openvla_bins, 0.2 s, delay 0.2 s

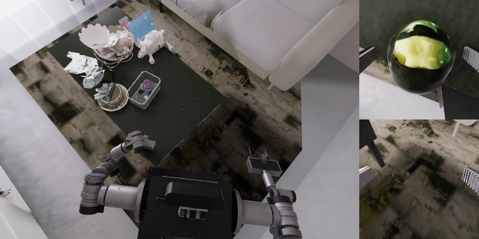R 470 188 1119, 11 -53 84, 99 13 -5, 92. L -221 177 1194, -3 34 94, 95 30 -8, 91. Camera 1223, 2 -34 -94

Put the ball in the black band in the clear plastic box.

128 128 128 128 128 128 255 129 128 128 128 128 128 111
